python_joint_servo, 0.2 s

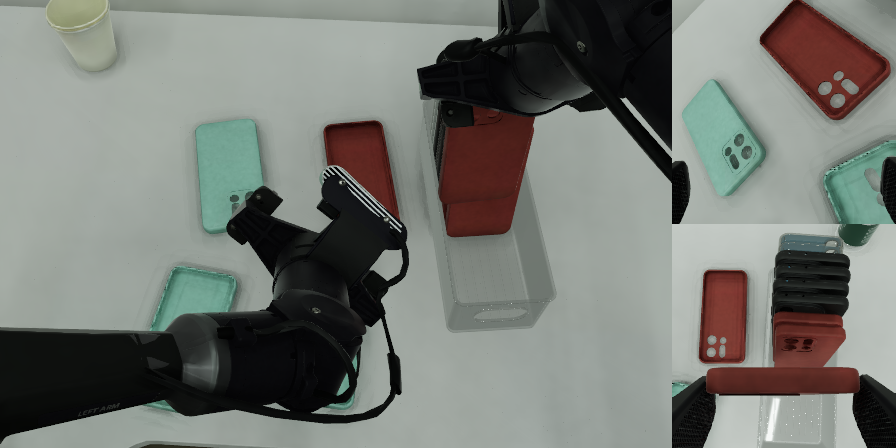R joints 30 98 -94 -12 65 20, 393 -129 268, 48 6 -87, 19 -98 4, 72. L joints -61 113 -67 68 50 -73, 341 20 110, 75 8 -66, -35 -80 -49, 98. Camera 20 -28 691, 50 4 -86, 8 -100 0
right.servo_j([0.516, 1.711, -1.637, -0.204, 1.130, 0.353])
right.gripper.move(0.072)
left.servo_j([-1.066, 1.965, -1.175, 1.194, 0.873, -1.276])
left.gripper.move(0.098)

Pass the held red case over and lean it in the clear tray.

right.servo_j([0.456, 1.723, -1.608, -0.154, 1.105, 0.312])
right.gripper.move(0.061)
left.servo_j([-0.990, 2.048, -1.259, 1.240, 0.793, -1.620])
left.gripper.move(0.099)
